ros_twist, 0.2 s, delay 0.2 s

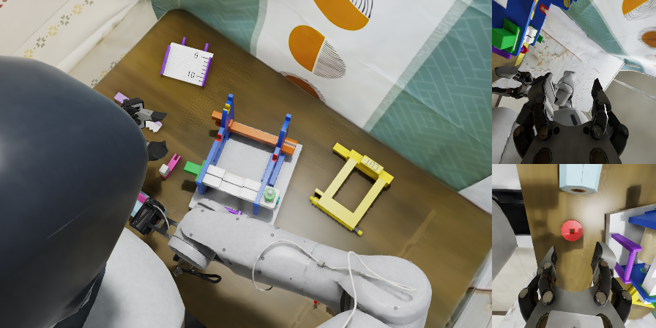R 206 6 67, -1 25 -97, 100 4 0, 68. L 336 146 217, 42 -90 6, 55 31 78, 67. Camera 113 -203 1105, 28 19 -94, 55 -83 0

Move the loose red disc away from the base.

right_twist: {linear: {x: -0.008, y: 0.011, z: -0.024}, angular: {x: 0.00, y: 0.00, z: 0.00}}
right_gripper: {position: 0.069}
left_twist: {linear: {x: -0.017, y: -0.004, z: -0.001}, angular: {x: 0.04, y: -0.06, z: -0.04}}
left_gripper: {position: 0.068}
